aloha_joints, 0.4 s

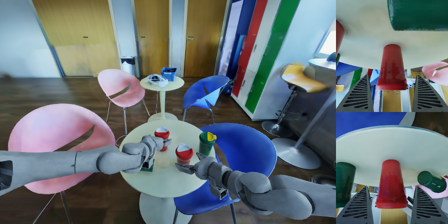R joints -11 -78 -88 -138 -115 4 35, 482 -71 97, 73 44 -53, -51 86 1, 118. L joints -3 57 90 -121 99 -4 -51, 616 70 112, 82 -22 -53, 26 97 0, 119. Base. Camera 48 25 662, 84 0 -54, 0 -100 0
[-0.059, 0.990, 1.576, -2.109, 1.722, -0.073, -0.894, 0.99, -0.192, -1.356, -1.528, -2.412, -2.011, 0.070, 0.615, 0.99, 0.000, 0.000, 0.000]

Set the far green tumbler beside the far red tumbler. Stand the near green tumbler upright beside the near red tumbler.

[-0.062, 1.036, 1.576, -2.187, 1.718, -0.078, -0.925, 1.00, -0.198, -1.422, -1.532, -2.475, -2.017, 0.063, 0.617, 1.00, 0.000, 0.000, 0.000]
